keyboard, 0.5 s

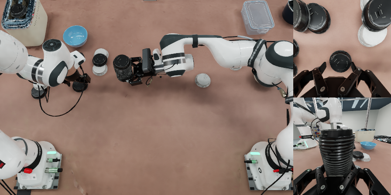R -135 954 505, -97 26 -1, -1 1 100, 84. L -375 1021 469, -2 100 -1, 100 2 1, 89. Camera 1034, -1 93 36, 100 1 0

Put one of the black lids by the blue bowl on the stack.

R> s1 x11 L> r1 x40
